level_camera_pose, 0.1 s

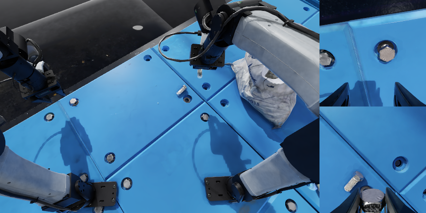R 152 416 341, 3 95 32, 100 -1 -8, 27. L -374 479 246, 0 100 -1, 86 0 51, 47. Camera 566, 2 92 40, 100 -2 0
R538604335503595532600499492027 L407620311500600499586500551047

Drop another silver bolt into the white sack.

R555592333503593537600500491015 L406620312500600499586500551048
